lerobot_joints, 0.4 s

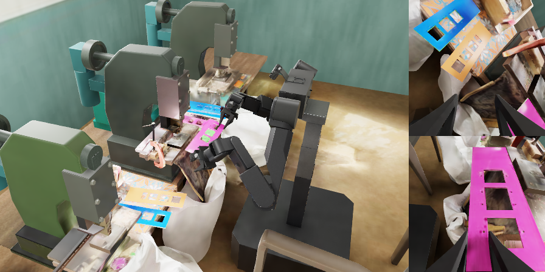R joints -24 20 28 -107 -43 53 62, 348 7 212, 16 81 -56, 97 -2 25, 27. L joints 0 -44 3 134 57 80 -63, 338 389 234, 68 7 -73, 61 -59 52, 47. Camera -181 1524 1246, 32 -76 -56, -92 -38 0
{"right_j1.pos": -23.6, "right_j2.pos": 19.5, "right_j3.pos": 27.8, "right_j4.pos": -107.3, "right_j5.pos": -43.5, "right_j6.pos": 52.7, "right_j7.pos": 61.7, "right_grip.pos": 27, "left_j1.pos": 0.1, "left_j2.pos": -44.3, "left_j3.pos": 2.9, "left_j4.pos": 134.2, "left_j5.pos": 56.5, "left_j6.pos": 79.9, "left_j7.pos": -62.8, "left_grip.pos": 47}

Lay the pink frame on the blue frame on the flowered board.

{"right_j1.pos": -17.7, "right_j2.pos": 10.8, "right_j3.pos": 27.6, "right_j4.pos": -109.9, "right_j5.pos": -15.7, "right_j6.pos": 54.9, "right_j7.pos": 51.1, "right_grip.pos": 0, "left_j1.pos": 1.8, "left_j2.pos": -29.5, "left_j3.pos": 6.2, "left_j4.pos": 136.7, "left_j5.pos": 49.3, "left_j6.pos": 80.2, "left_j7.pos": -62.8, "left_grip.pos": 48}
